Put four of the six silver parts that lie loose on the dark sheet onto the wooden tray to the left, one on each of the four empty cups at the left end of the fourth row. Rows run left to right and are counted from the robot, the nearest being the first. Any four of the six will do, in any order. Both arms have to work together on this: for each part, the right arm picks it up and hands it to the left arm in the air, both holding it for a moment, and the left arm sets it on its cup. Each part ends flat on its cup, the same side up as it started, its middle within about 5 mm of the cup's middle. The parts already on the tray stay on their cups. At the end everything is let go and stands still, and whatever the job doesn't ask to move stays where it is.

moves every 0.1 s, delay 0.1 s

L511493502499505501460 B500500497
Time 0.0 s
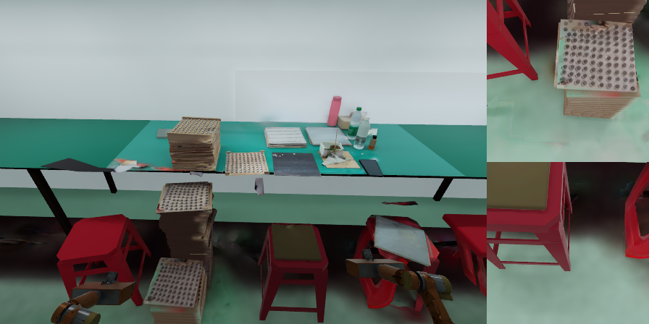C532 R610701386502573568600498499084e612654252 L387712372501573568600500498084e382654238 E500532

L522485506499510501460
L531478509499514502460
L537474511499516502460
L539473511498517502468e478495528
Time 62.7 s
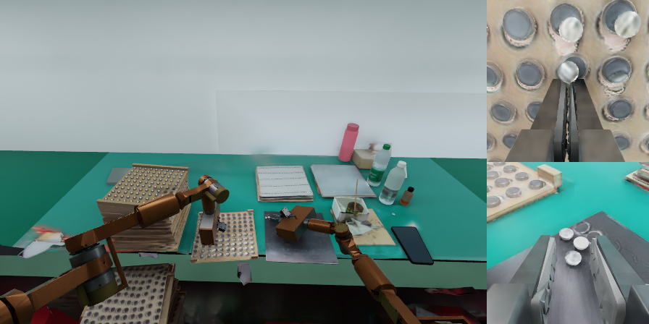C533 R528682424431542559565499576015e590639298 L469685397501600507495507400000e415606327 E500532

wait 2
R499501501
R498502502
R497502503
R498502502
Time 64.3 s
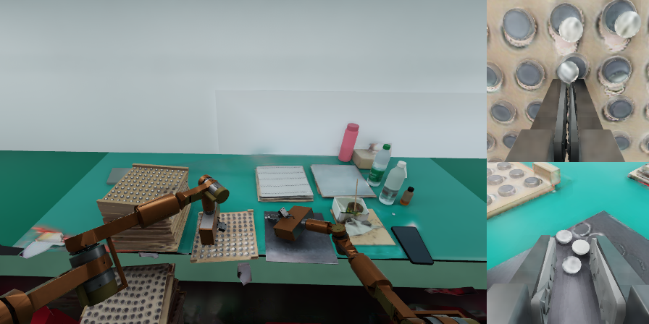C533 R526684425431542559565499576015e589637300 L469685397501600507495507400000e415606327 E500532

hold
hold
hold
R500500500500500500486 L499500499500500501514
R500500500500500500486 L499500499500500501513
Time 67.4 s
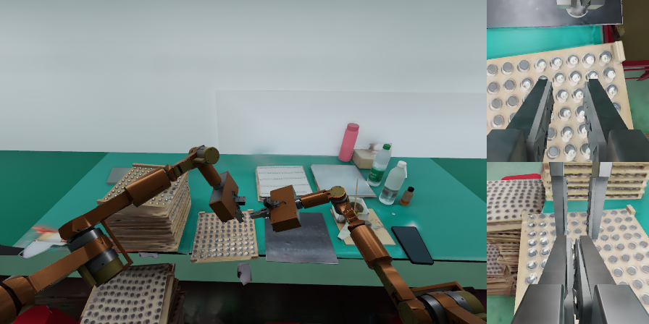C533 R504650394410542508508499600000e590632308 L496656396546589496492499400014e413600331 E500532

R496500501 L503498499
R497500501 L502499500
Le497497502
Le496497502
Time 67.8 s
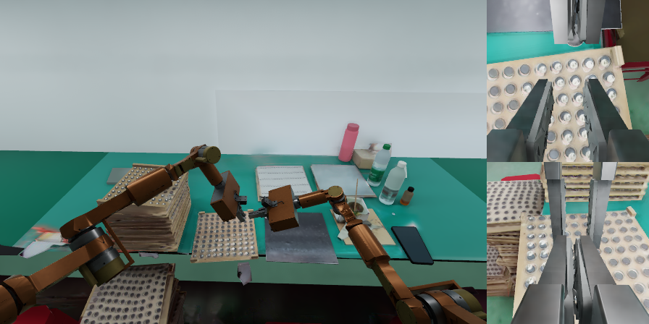C533 R503650395410542508508499600000e589631308 L497655396546589496492500400014e414600331 E500532

hold
hold
hold
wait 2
R499501500 L500500500500500500494
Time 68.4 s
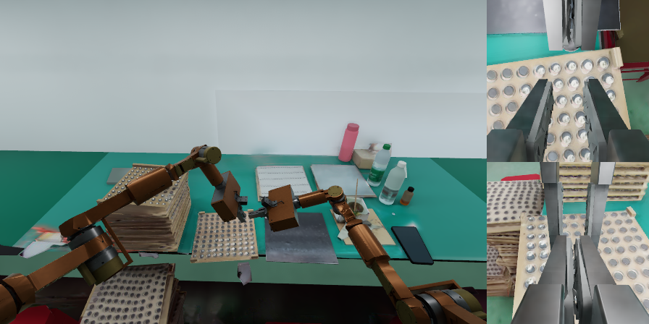C533 R503650395410542508508499600000e589631308 L498655395546589496492499400014e413599332 E500532

R497501500 L500500500500500500494
R496500501
R496500501
R496501501
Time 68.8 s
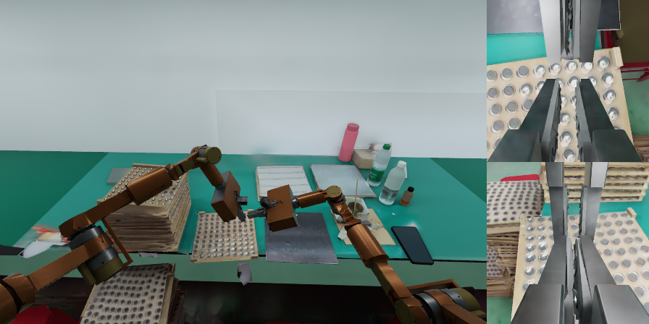C533 R501650395410542508508499600000e588631308 L498655395546589496492499400007e413599332 E500532

R496501500
R496501500
R495501500
R497500500
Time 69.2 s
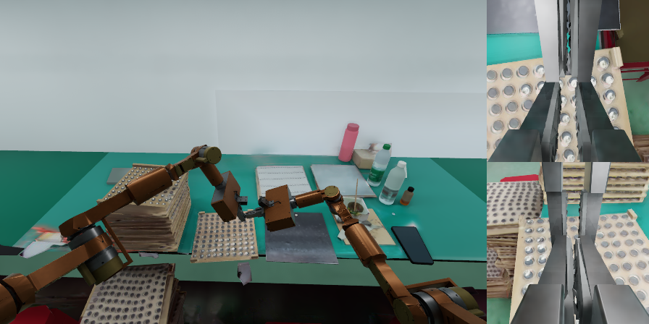C533 R500650395410542508508499600000e587630309 L498655395546589496492499400006e413599332 E500532

R498501500
R497502501
R496502500
R497502500
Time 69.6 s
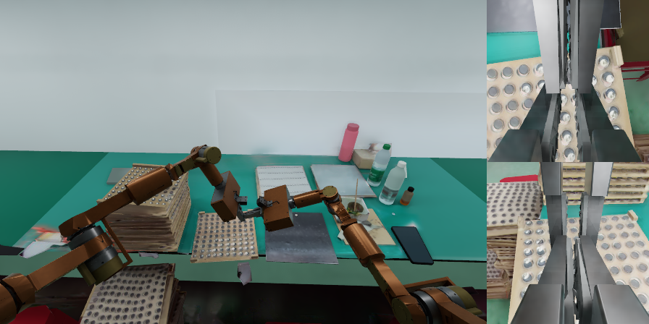C533 R499650396410542508508499600000e586630309 L497655395546589496492499400006e413599332 E500532

hold
hold
hold
hold
L501500500500500499494
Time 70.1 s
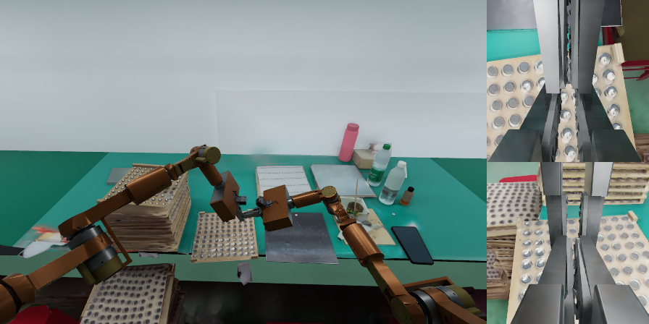C533 R498651396410542508508499600000e586630309 L497655396545589496492499400006e413599332 E500532

L500501500500500500494
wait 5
R502499500
R503498500
R503498500
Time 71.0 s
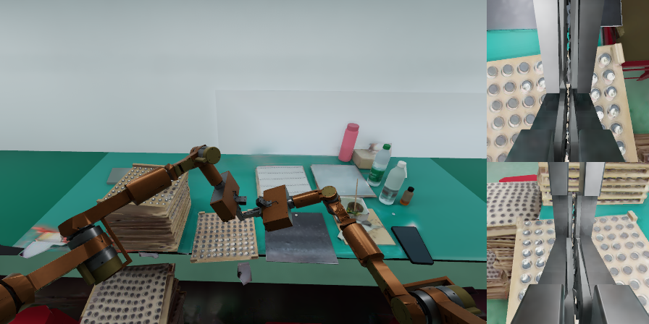C533 R498651396410542508508499600000e586630309 L497655396546589496492499400000e413599332 E500532

R504498500
R504498500
R503498500
R502499500
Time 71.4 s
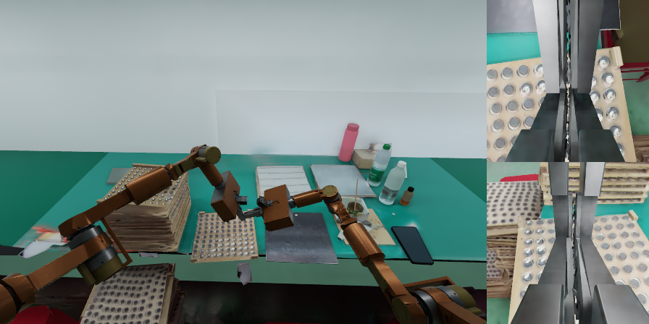C533 R499650395410543508508499600000e587630309 L498655395546589496492499400000e413599332 E500532

hold
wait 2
R500500500500500500520
R500500500500500500520
R500500500500500500506
